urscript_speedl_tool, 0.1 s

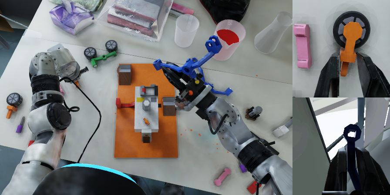R 51 461 264, -73 -13 67, -65 -13 -74, 10. L -244 658 334, -14 97 21, 84 1 55, 18. Camera 682, 0 93 37, 100 0 0

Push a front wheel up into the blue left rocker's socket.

speedl(in_tool([-0.004, 0.000, 0.001, 0.00, 0.00, 0.00]), a=5) # right
rq_move(255) # right
speedl(in_tool([0.000, 0.000, 0.000, 0.00, 0.00, 0.00]), a=5) # left
rq_move(243) # left
